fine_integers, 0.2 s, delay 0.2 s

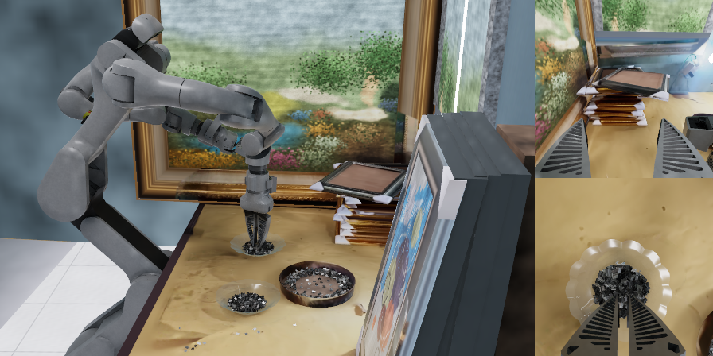R 335 38 42, -1 -1 -100, 92 -39 0, 14. L 339 255 261, 93 -1 -37, -1 -100 1, 119. Camera 548 -1768 924, -9 93 -34, 99 10 0
33527,3834,4238,26189,17269,-143,1403,33921,25514,26105,25920,-12,17485,11859

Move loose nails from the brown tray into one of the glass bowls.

33599,4422,4292,26220,17264,-6,1202,33921,25514,26104,25920,-12,17485,11852
